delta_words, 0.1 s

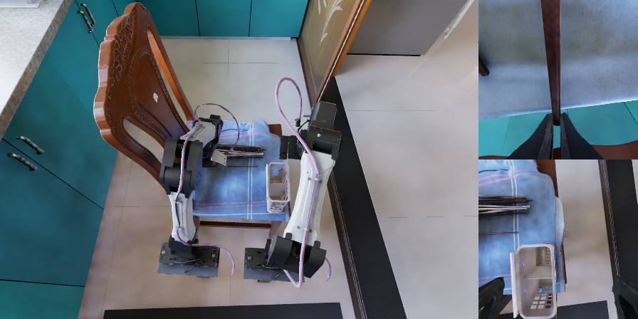R 189 659 411, 4 89 46, 100 0 -8, 90. L -160 911 501, -31 95 -5, -4 -7 -100, 5. Camera 970, 0 87 50, 100 0 0

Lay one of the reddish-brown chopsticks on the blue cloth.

R right 0 L right 7 up 10 near 35 tipaway 3 close 5
